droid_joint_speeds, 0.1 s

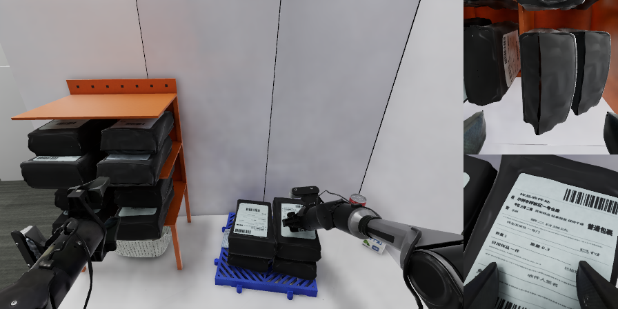R joints 9 99 -67 -5 17 4, 467 -239 167, 69 9 -72, 14 -99 1, 55. L joints -48 51 -39 -82 -52 -11, 291 217 389, 100 -2 -1, 1 -1 100, 89. Camera -90 -22 683, 89 -2 -45, -3 -100 -1

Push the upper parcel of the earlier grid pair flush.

[0.04, -0.03, 0.04, -0.08, -0.01, 0.09, 0.45, 0.00, 0.00, 0.00, 0.00, 0.00, 0.00, 0.10]
